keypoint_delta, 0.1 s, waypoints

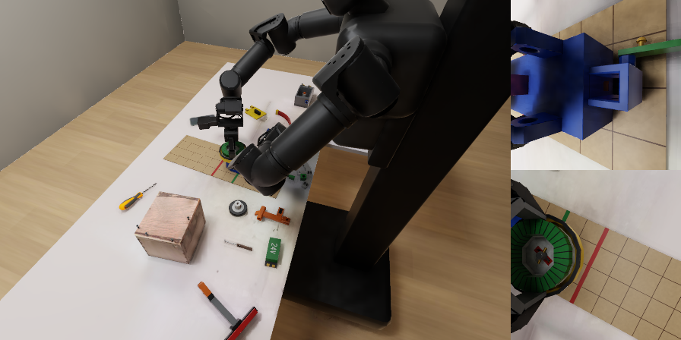R -93 757 827, 1 100 -1, -3 1 100, 96. L -10 812 789, -46 87 21, -41 0 -91, 80. Camera 851, 0 73 68, 100 0 0

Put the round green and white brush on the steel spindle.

R499502500513500543490498458 L500500501519500535483501460
